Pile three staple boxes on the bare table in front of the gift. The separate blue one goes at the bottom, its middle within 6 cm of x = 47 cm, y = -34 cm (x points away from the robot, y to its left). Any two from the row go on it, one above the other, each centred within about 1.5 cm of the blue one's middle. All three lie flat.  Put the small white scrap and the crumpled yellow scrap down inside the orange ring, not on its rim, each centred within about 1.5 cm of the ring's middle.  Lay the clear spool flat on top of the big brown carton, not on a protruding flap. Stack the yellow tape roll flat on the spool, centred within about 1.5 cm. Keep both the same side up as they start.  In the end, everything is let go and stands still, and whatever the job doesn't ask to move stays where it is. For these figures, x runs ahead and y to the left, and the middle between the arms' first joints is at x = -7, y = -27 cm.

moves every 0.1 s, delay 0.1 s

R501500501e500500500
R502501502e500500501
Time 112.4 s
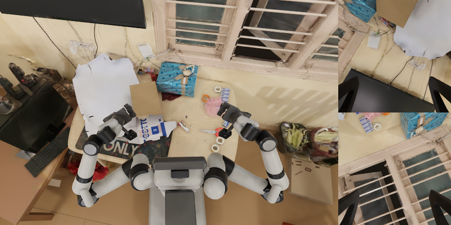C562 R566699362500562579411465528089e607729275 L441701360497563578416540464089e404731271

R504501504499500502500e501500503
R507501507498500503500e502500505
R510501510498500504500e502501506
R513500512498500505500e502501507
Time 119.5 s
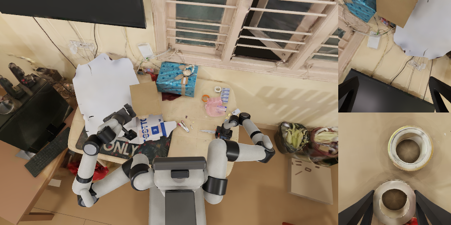C562 R578814360484590459407500536049e605725317 L441701360497563578416540464089e404731271

R501499502501500499489
R501499502
R501500502
R501500502
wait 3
R500497501
R500494502
R500488501
R499483501
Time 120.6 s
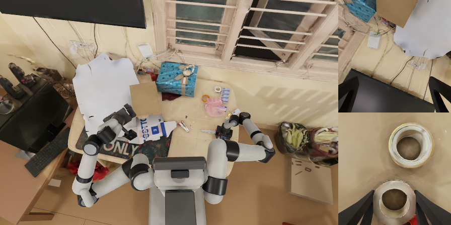C562 R578813361485590460407501536049e605724317 L441701360497563578416540464089e404731271

R497475501499502500490
R493469501499505500490
R480466509500508500490
R470466515500511500490
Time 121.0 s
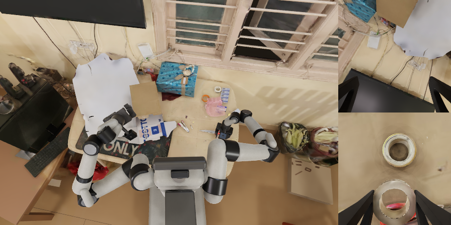C562 R576803363482590460409501542049e606717316 L441701360497563578416540464089e404731271

R465473515500510500490e498480504
R468479513500508500490e497485506
R468481514500509501490
R476487510500505502490
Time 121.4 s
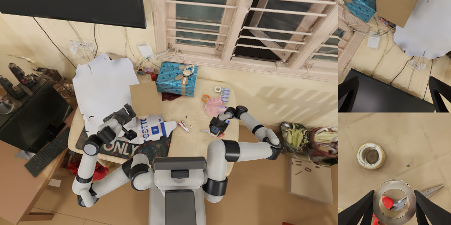C562 R564794369478590463417502555049e606710316 L441701360497563578416540464089e404731271

R476490507500504502490
R472490508499507501490
R463486511500508502490
R474488509500504502490
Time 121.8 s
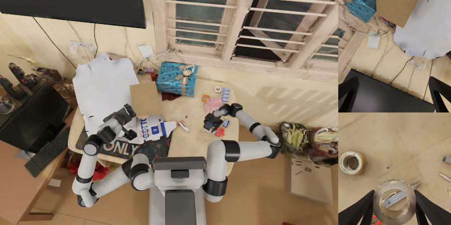C562 R556791372475590465422502562049e606709318 L441701360497563578416540464089e404731271

R476490507500504502490
R471491509499507501490
R463487512499508501490
R472489507500504502490e493496510
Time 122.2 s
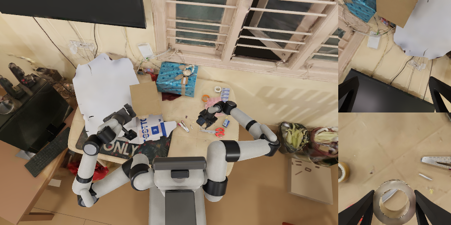C562 R545786378471591469430502571049e604709321 L441701360497563578416540464089e404731271

R475490506500504502490e494495509
R472489510499507501490
R465486515500509502490
R473489508501504502490
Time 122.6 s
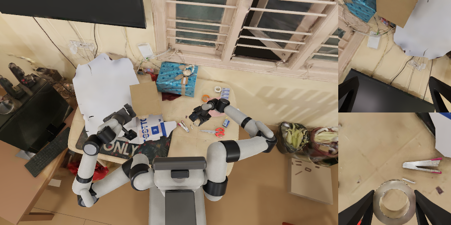C562 R535782382468591472438502578049e601709325 L441701360497563578416540464089e404731271

R474491506500504502490
R471491509499507501490
R463487512499508501490
R473490506500504502490
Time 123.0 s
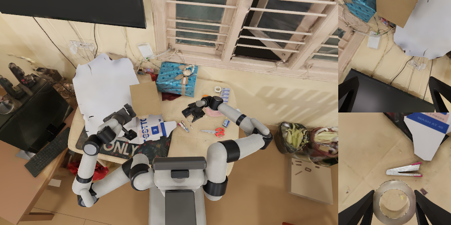C562 R525779387465591477446501584049e598710329 L441701360497563578416540464089e404731271

R474491505500504502490
R471492508499507501490
R462488512499508501490
R473492506499504501490
